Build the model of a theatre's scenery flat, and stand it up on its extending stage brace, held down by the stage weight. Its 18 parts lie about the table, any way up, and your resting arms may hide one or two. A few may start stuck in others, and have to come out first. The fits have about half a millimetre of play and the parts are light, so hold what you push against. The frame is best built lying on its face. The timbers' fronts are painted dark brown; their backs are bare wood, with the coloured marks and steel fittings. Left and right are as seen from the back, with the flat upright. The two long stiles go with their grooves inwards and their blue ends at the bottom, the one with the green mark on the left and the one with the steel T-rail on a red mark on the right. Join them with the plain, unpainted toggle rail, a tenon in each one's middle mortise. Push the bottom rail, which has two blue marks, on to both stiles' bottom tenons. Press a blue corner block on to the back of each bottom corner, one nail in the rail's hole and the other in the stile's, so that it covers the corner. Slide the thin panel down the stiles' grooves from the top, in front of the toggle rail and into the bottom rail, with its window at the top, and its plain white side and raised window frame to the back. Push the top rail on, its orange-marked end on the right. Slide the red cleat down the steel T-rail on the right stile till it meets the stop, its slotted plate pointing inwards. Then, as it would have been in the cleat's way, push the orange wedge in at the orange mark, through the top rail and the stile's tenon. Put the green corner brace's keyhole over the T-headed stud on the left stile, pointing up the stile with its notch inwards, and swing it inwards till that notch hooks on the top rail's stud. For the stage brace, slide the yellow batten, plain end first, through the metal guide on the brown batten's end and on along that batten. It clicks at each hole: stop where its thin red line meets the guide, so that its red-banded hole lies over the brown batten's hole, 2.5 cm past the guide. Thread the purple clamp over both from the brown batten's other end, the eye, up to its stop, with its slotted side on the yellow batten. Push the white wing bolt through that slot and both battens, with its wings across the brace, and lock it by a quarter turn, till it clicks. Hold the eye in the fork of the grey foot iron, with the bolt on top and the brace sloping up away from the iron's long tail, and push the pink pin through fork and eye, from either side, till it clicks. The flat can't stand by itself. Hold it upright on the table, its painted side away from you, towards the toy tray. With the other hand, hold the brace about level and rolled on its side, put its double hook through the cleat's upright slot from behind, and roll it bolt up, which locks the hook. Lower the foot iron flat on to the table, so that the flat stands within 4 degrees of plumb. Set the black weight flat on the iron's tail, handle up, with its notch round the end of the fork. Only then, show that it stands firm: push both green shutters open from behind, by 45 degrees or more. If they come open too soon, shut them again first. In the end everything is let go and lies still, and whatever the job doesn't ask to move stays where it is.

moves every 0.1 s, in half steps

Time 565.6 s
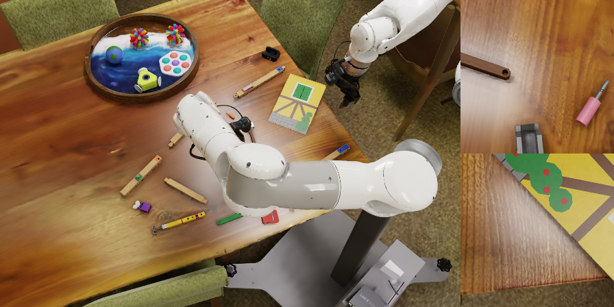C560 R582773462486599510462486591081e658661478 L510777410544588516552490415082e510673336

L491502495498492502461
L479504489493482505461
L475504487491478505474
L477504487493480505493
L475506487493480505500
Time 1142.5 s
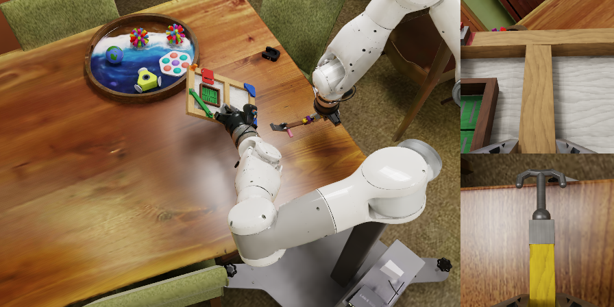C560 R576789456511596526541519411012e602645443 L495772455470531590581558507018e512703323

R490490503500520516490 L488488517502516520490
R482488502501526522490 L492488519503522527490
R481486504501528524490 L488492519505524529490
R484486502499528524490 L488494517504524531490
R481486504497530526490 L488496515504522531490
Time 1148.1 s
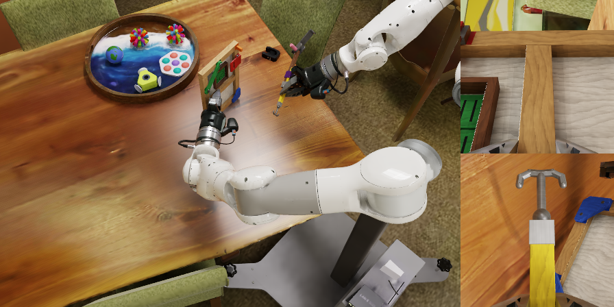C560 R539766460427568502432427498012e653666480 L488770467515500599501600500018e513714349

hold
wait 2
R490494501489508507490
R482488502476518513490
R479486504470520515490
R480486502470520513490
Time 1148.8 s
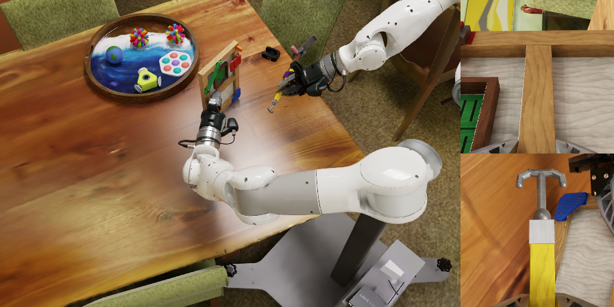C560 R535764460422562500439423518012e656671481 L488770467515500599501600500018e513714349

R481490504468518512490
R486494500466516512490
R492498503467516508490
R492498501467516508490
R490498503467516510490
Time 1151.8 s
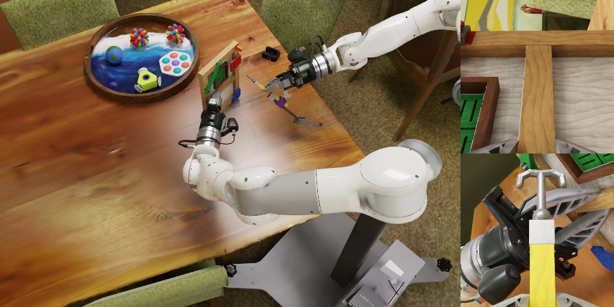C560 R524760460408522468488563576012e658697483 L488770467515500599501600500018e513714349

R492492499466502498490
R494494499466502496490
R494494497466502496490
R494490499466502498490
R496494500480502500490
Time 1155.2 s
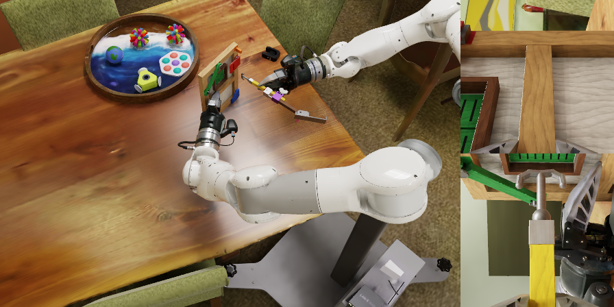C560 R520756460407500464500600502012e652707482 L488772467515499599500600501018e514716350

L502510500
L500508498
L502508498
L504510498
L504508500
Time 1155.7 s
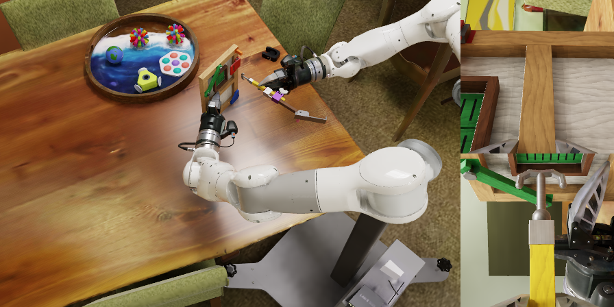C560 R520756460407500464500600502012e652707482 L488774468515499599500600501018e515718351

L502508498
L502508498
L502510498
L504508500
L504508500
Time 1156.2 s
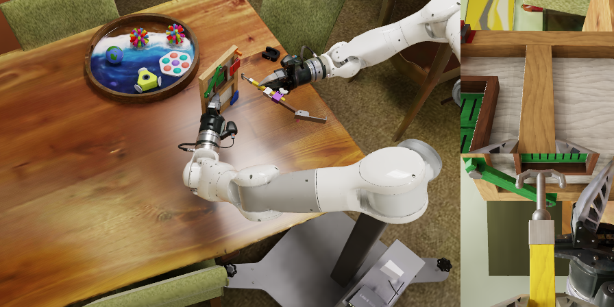C560 R520756460407500464500600502012e652707482 L487775468515499599500600501018e516719352

L504510498
L504510498
L504510498
L506510497
L506510497
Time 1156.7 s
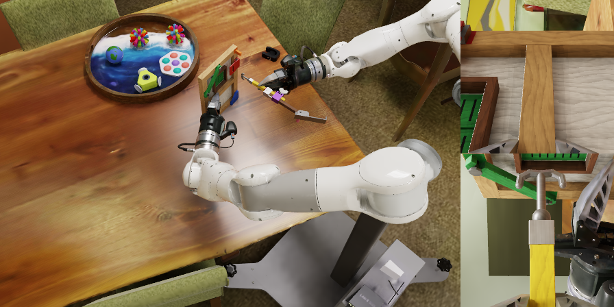C560 R520756460407500464500600502012e652707482 L487775468515498599500600502018e516720353

L506510497
L506510497
L504510498
L504510498
L500500500500500500490
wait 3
R498500502
R496500503
R494498503
R494498503
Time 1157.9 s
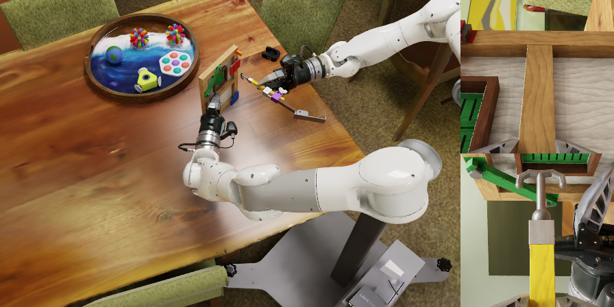C560 R519756461407500464500600502012e652707482 L487775468515498599500600502018e516720353

R493500505498502500490
R493502507
R495502505
R495502505
R493504505
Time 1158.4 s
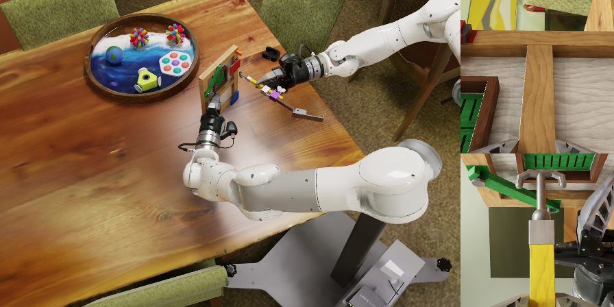C560 R518755462407500465499600501012e651707481 L487775468515498599500600502018e516720353

R493502505
R495502505500502498490
R495502505
R493500505
R493500505
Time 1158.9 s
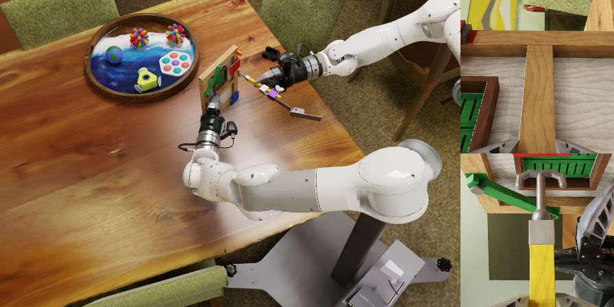C560 R516755463406500465500600502012e650707481 L487775468515498599500600502018e516720353

R496502503
R496502503
R496502503
R495502505498502498490
R495502505
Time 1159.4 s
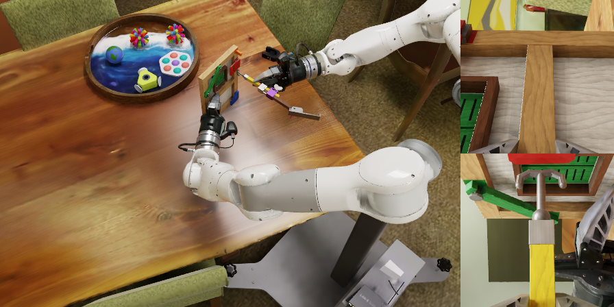C560 R516755464406501466500600501012e649707481 L487775468515498599500600502018e516720353

R496500503
R496500503
R496502503
R496502503
R496502503
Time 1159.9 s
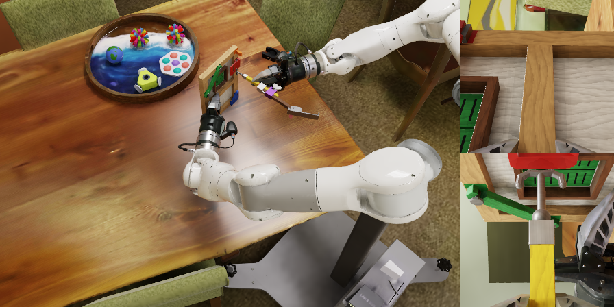C560 R515755464406501466500600501012e649707481 L487775468515498599500600502018e516720353

R495502505
R495502505
R496502503
R496502502
hold
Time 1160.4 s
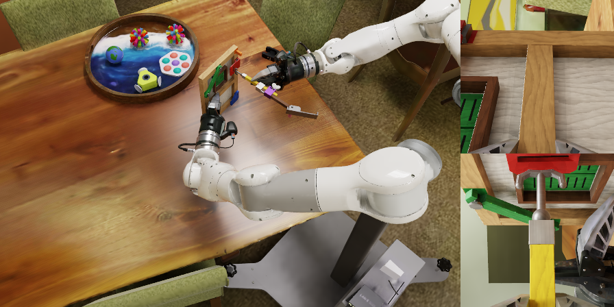C560 R514755465406501466500600501012e648707481 L487775468515498599500600502018e516720353

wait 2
R498502502
R498502502500502498490
R498502504
R498500502500502498490
hold
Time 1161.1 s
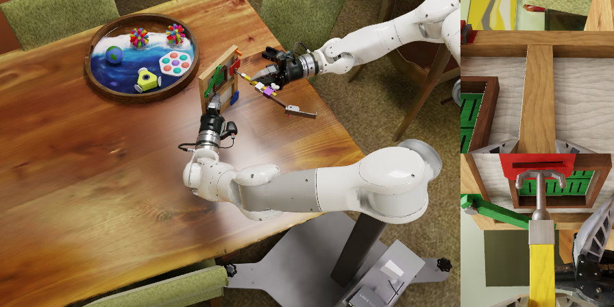C560 R513756465406502467502600501012e648707481 L487775468515498599500600502018e516720353

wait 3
R500500504
R500500504
R497500506
R495500505
R496500502
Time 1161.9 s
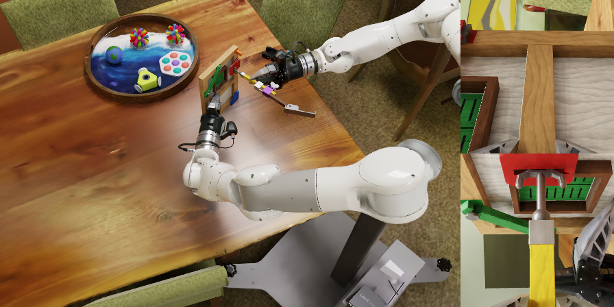C560 R513756466405502467502600501012e648707481 L487775468515498599500600502018e516720353

R496500502
R496500502
R496500502
R496500503
R496500503
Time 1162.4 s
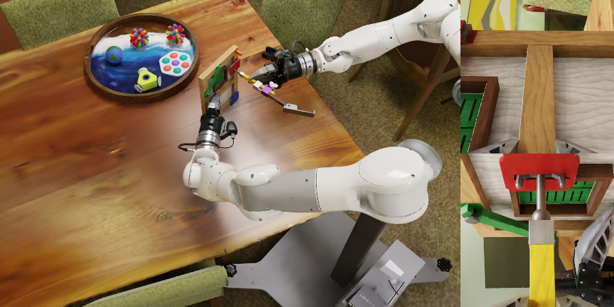C560 R512756467405502467502600501012e647707481 L487775468515498599500600502018e516720353

R496500503
R496500502
R496500503
R496500503
R496500503
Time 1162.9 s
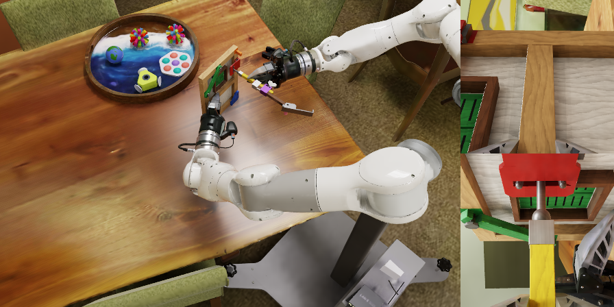C560 R511756467405502467502600501012e646707481 L487775468515498599500600502018e516720353

R496500502
R496500502
R496500503
R496502503
R496502503e500510496
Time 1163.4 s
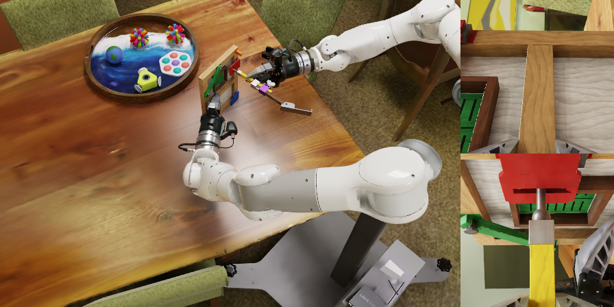C560 R510755468405502467502600501012e645708481 L487775468515498599500600502018e516720353

R496500502e502510496
R498502502
R498502504
R498504502
R496502502
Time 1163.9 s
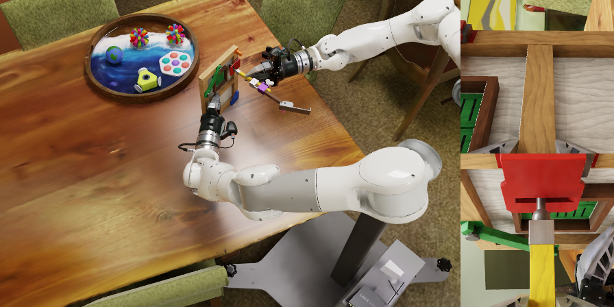C560 R509755469405502468502600501012e645709481 L487775468515498599500600502018e516720353

hold
hold
hold
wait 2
R502504498513500492490
R502504498526498481490
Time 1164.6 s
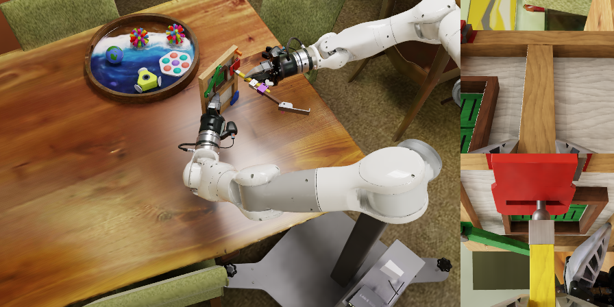C560 R509757469406509468507599508012e646707481 L487775468515498599500600502018e516720353

R502496496531498478490
R502496496531500478490 L500500500
R505500495531500478490 L502500498
R505500495531498478490 L502500498502500502490
R502500496531498478490
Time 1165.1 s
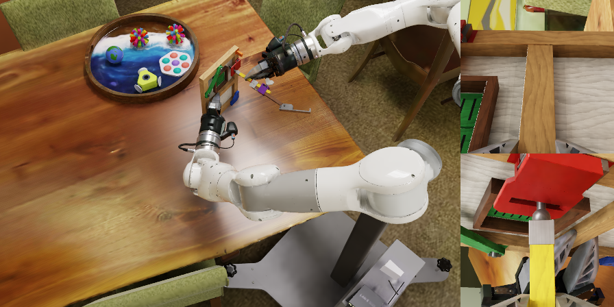C560 R510757469411538474528590535012e648695484 L488775468515498599499600502018e516720353

R502498496531500478490
R502500496531500478490
R502500496531500478490
R502500496531500478490
R502500496531500478490
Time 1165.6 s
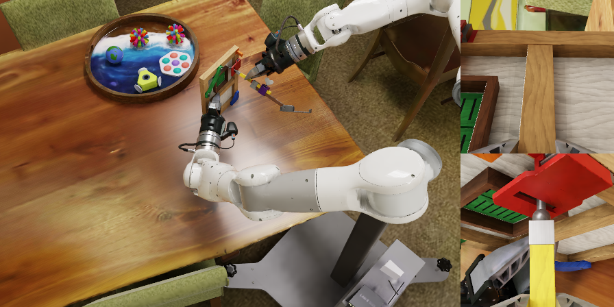C560 R510758469420559487544571555012e645686484 L488775468515498599499600503018e517720353

R502500496531500478490 L500500498502500502490
R502500498531500476490
R502500498531500476490 L500500500
R502500498531500478490 L500500500
R504502498531500478490 L500500498
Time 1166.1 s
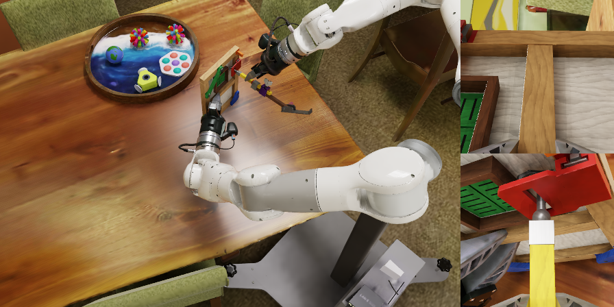C560 R511758469437577509557539572012e632676480 L488775467515497599499600503018e517720353

R504502498531500478490 L502500498
R502500502531502478490
R502500504531502476490 L502500500502500502490
R502500504531502476490
R501498506531502478490 L502500498
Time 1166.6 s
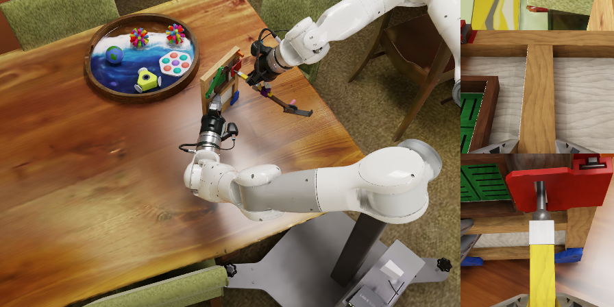C560 R512758469455583532563504578012e617669472 L488775467515496599498600504018e517720353

R499508506528502501490
R497518506525500523490
R506522501514498514490
R506520499512500514490e497524506
R497514506519500522490e492528503
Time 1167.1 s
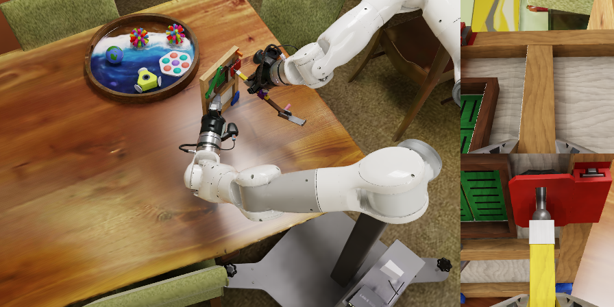C560 R510760471444568547564499577012e612671470 L488775467515496599497600504018e517720353

R506524499514498516490
R504520500512500514490
R500516504516500518490
R504518500511500509490
R504514500505500505490
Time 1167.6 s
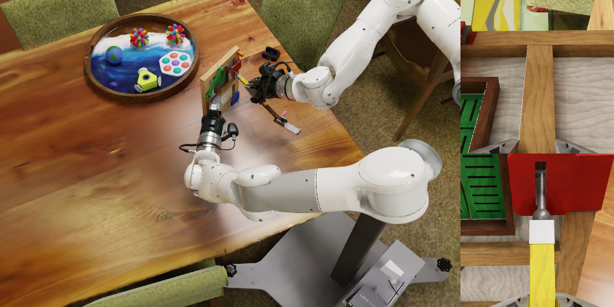C560 R510764471436555554564498577012e609676469 L488775467515496599497600504018e517720353

R498504502507500509490
R502508504507500507490
R502510502507500507490
R500508504507500509490
R500510504507500509490
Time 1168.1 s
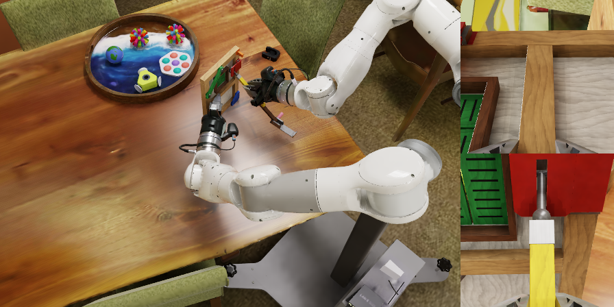C560 R509766471432546557564499577012e606679468 L488775467515496599497600504018e517720353

R500508504507500507490
R500508504509500507490
R499506506509500509490
R500508504507500509490
R500506504507500509490
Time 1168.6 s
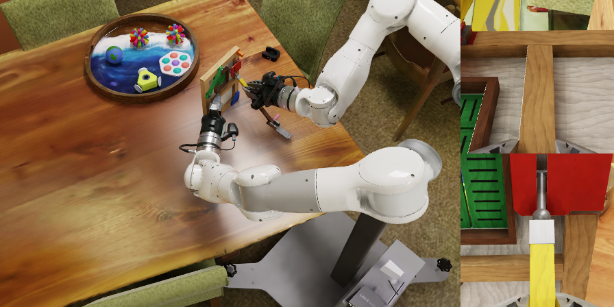C560 R509767471429537559564499577012e603683465 L488775467515496599497600504018e517720353

R500506504507500507490
R500506504505500505490
R500504504503500504490e500520502
R500504504505500505490e502524502
R500504504505502505490
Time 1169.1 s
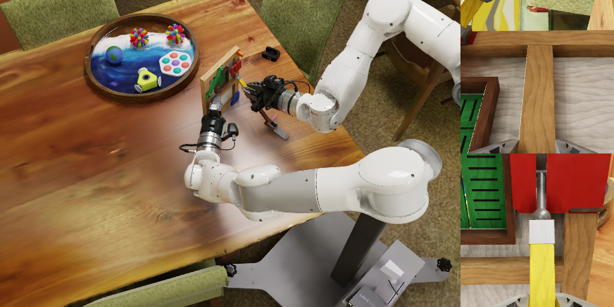C560 R509768472427531561564498577012e601687464 L488775467515496599497600504018e517720353

R498504504505502507490
R498504504505500507490
R500504504505500505490e504522502
R500504504505500507490e505526505
R500504504503500506490
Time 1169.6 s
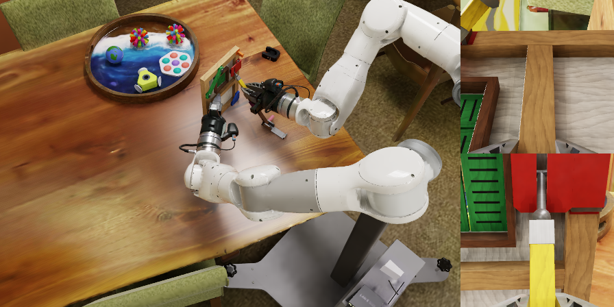C560 R508769472426524562564499577012e600692464 L488775467515496599497600504018e517720353

R500504504503500504490
R498502504505500507490
R498504504507500507490e508534503
R500506504505500505490e513538508
R502504504
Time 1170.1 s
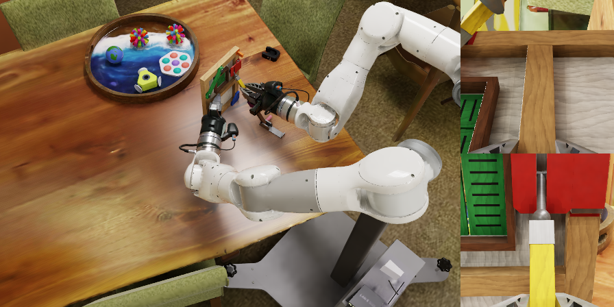C560 R507769473424518563564499577012e601697464 L488775467515496599497600504018e517720353

R502502502
R502502502
R502502502
R502502502
R502502502
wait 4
R504502500
R504502498
R504502498
R504502497e517520510
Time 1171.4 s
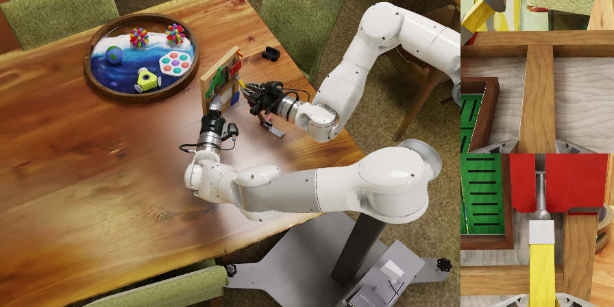C560 R508769473424518563564498577012e602698464 L488775467515496599497600504018e517720353

R505500495e521524513
R502500496
R500500496
hold
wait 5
R498500500500500500514
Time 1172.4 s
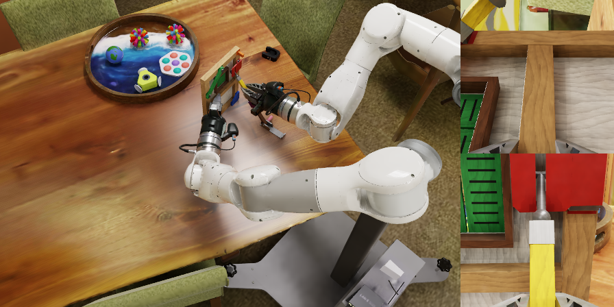C560 R508770473425518563564499577012e604701466 L488775467515496599498600504018e517720353

R498500502500500500512
R498500502500500500510
Re508508503
Re508508503
hold
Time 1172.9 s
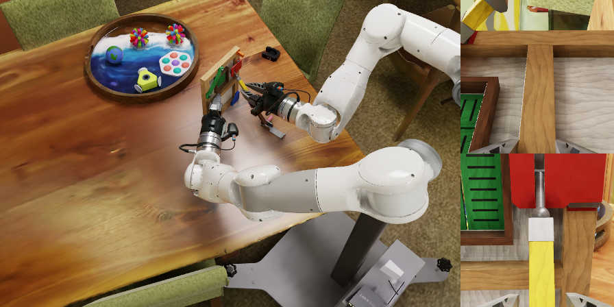C560 R508770473425518563564499577023e605702466 L488775467515496599498600504018e517720353

hold
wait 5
R509498493
R518498486
R532476482
R540452483497500496500e531474530
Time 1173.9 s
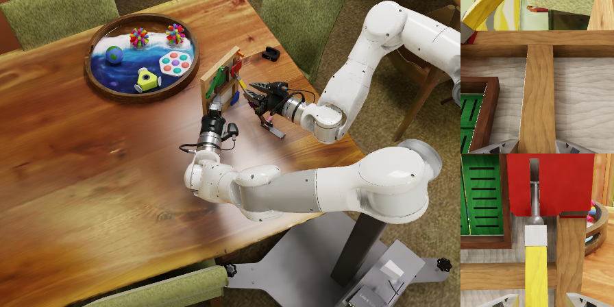C560 R511768471425518564564499576023e605700467 L488775467515496599498600504018e517720353

R531460498495498493540e542476535
R519480510493498493540
R514492516495500493525
R510490515495500495506
R512492518495498493500
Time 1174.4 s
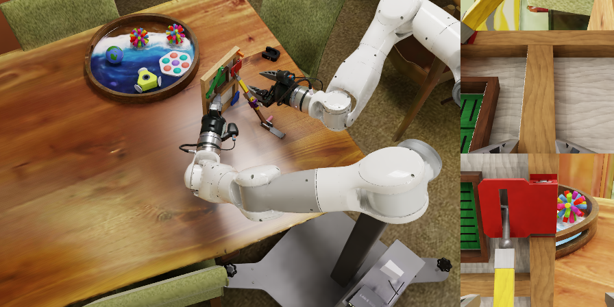C560 R517762474426526562564498577063e614694474 L488775467515496599498600504018e517720353

R513492522495498493500
R513496522495500493500
R513498522495500491500
R513498522495498491500
R513498522495498493500
